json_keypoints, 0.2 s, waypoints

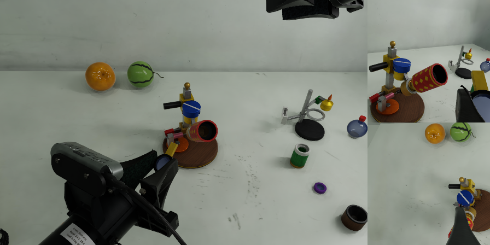R 455 -121 355, 51 62 -60, 39 -78 -48, 33. L 289 52 205, 82 -57 -6, -56 -82 15, 29. Camera 18 28 527, 74 -2 -67, -1 -100 1
{"right": {"points": [393.8, -195.1, 426.8, 444.2, -99.9, 367.7, 464.9, -141.1, 342.4]}, "left": {"points": [190.5, 120.8, 212.0, 275.1, 32.4, 208.1, 302.4, 72.3, 201.0]}}

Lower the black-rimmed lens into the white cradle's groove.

{"right": {"points": [360.8, -179.8, 431.1, 403.3, -78.4, 376.4, 423.5, -115.9, 347.1]}, "left": {"points": [182.3, 121.4, 232.1, 265.2, 34.3, 238.2, 278.5, 49.0, 235.7]}}
